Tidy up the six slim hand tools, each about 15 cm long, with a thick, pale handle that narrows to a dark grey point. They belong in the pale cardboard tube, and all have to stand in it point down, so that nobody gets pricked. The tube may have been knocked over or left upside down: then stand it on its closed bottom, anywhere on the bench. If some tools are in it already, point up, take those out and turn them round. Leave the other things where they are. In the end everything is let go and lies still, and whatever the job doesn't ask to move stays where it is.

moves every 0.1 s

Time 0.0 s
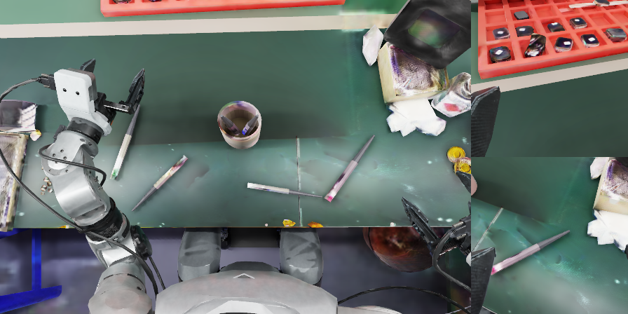C583 R565628256466558574591501541083e567621188 L444635306525530592597496475082e445643229

L502500499499508501460
L504499497498516502460
L509499494497521503460
L512499492497522502473
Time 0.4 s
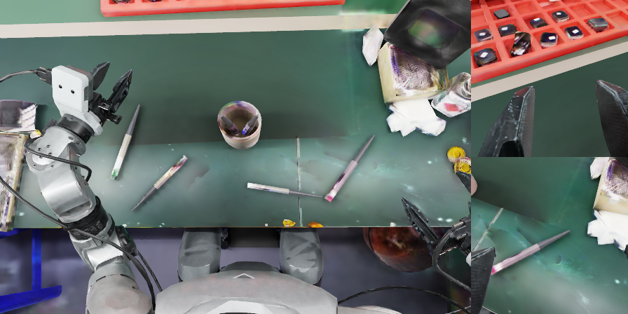C583 R565628256466558574591501541083e567621188 L446634304539533586591498459031e439640229

L516498490498522502486
L518497488498522502500
L521496485499523502500
L522496483499523501500
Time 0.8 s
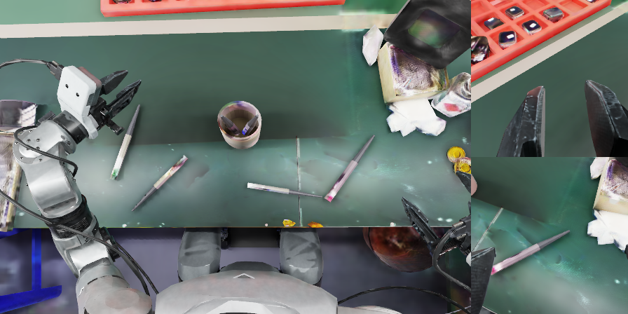C583 R565628256466558574591501541083e567621188 L452634300560537571576500435023e434636229

L524495482500522501500
L525496481499522501500
L527496479500522501500
L528496479500522500500
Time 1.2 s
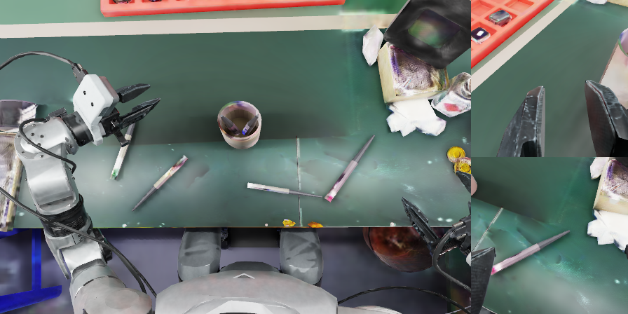C583 R565628256466558574591501541083e567621188 L462634292576539551556499417023e432634229

L530497479501522499500
L530498480501522498500e493493500
L519497487502515498500e491492498
L518500490501513496500
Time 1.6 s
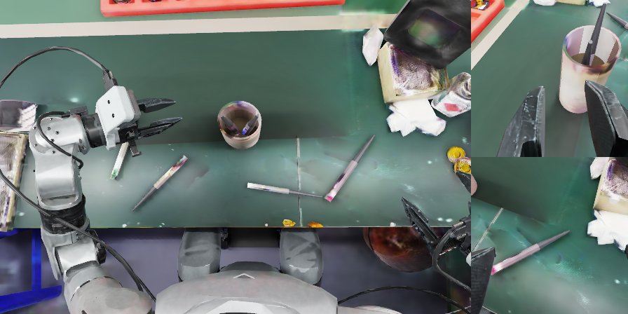C583 R565628256466558574591501541083e567621188 L471634286587539531534499406023e430633229

L517502492500512495500
L516502492500512495500
L510499495501508497500
L508500498501506496500e496495501
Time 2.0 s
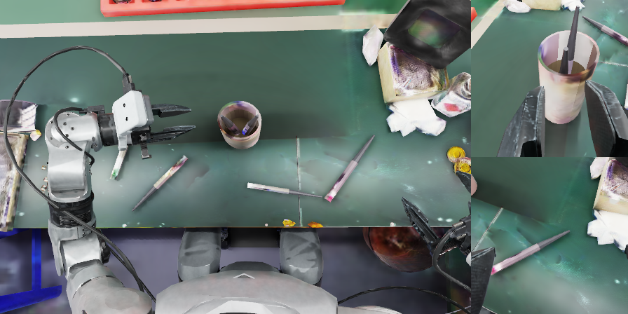C583 R565628256466558574591501541083e567621188 L476636283591536520522497403023e431633230

L508500500500505495500e495494502
L508500501499505494500
L507498501500504494500
L506498502500503495500
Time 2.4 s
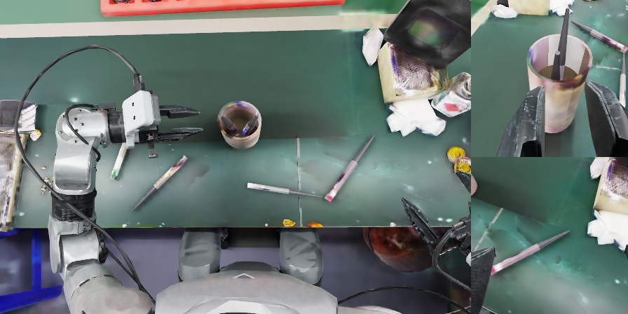C583 R565628256466558574591501541083e567621188 L479638282594532513516494401023e431632231

L506498501500503495500
L505498502500503495500e498496504
L502498502501502497500e495493502
L500496502
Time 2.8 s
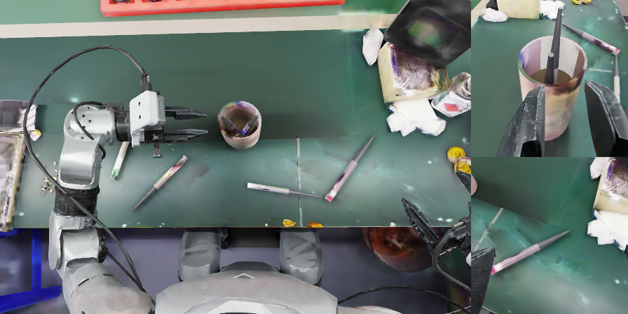C583 R565628256466558574591501541083e567621188 L481639281595529509511493401023e431632231

L500494502
L498493503
L497493504
L497493504
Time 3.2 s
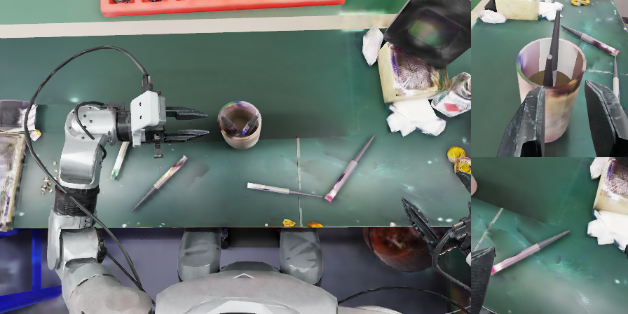C583 R565628256466558574591501541083e567621188 L481639281596528508511493401023e430631232

L498494503
L498496502
L499498501
hold
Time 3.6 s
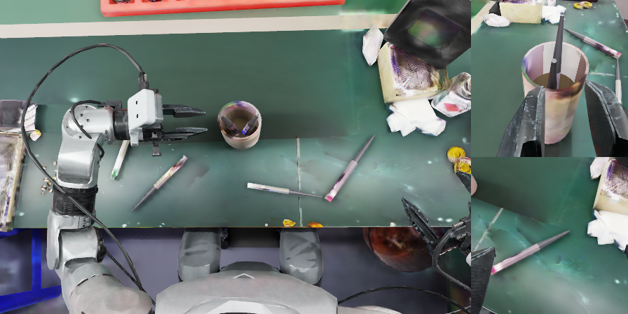C583 R565628256466558574591501541083e567621188 L481638282596528509512494401023e430631232

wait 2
L509506505499504501500
L518512510499508503500
L520516508498506504500
L517516503498503504500
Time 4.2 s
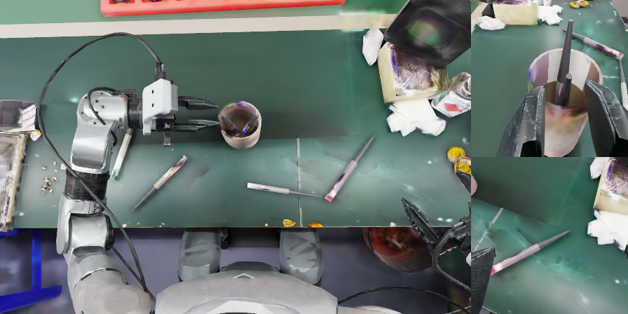C583 R565628256466558574591501541083e567621188 L486639285596528504506494400023e434631237

L514512500
L512508500e500498503
L507505500e498497501
L505502499
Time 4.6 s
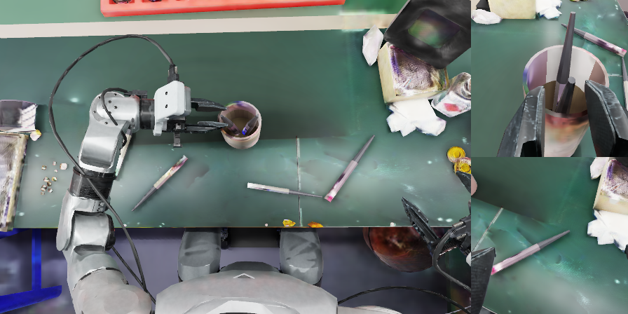C583 R565628256466558574591501541083e567621188 L489642285595531503506493400023e434631238

L503501499
L502500499
hold
L502501500500500499478
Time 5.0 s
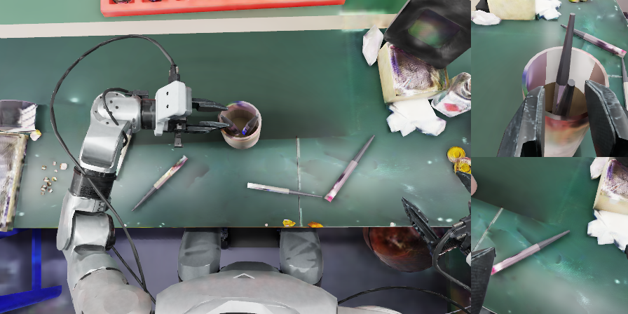C583 R565628256466558574591501541083e567621188 L490642285595531503505493400023e434631238

L501501499500500500478
L501500500500500500491
L500501499499500500495
L500501499499500500495
L500500499499500500495
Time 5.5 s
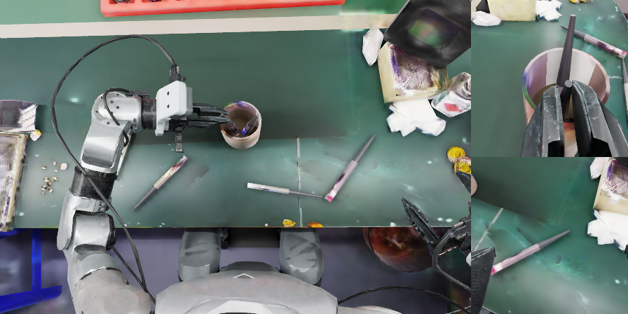C583 R565628256466558574591501541083e567621188 L490642285595530503506493400006e434631238

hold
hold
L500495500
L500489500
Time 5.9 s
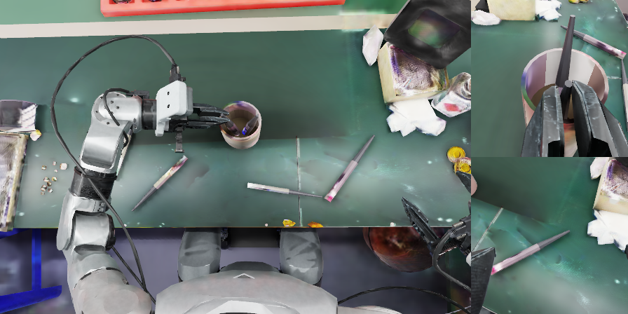C583 R565628256466558574591501541083e567621188 L490642285595531503506492400006e434630238

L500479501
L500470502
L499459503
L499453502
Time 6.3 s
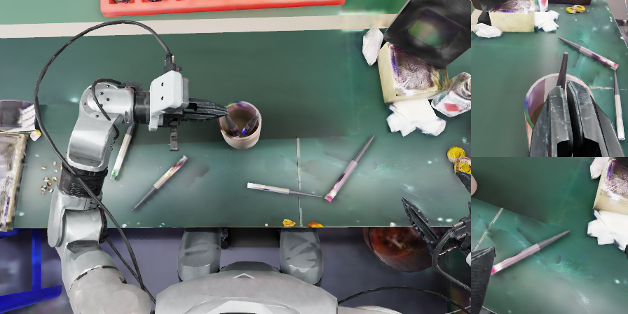C583 R565628256466558574591501541083e567621188 L490633285595531502505492400000e433627240

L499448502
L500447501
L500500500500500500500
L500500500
